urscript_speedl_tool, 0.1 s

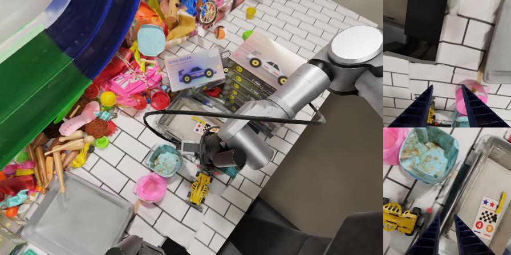R 33 684 150, -38 92 10, 6 -9 99, 26. L -121 644 -135, -1 100 -2, -93 -1 37, 51. Camera 771, 1 94 34, 100 -1 0

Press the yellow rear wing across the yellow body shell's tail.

speedl(in_tool([-0.006, 0.123, 0.021, -0.22, 0.07, 0.69]), a=5) # right
rq_move(193) # right
speedl(in_tool([0.000, 0.000, 0.000, 0.00, 0.00, 0.00]), a=5) # left
rq_move(128) # left
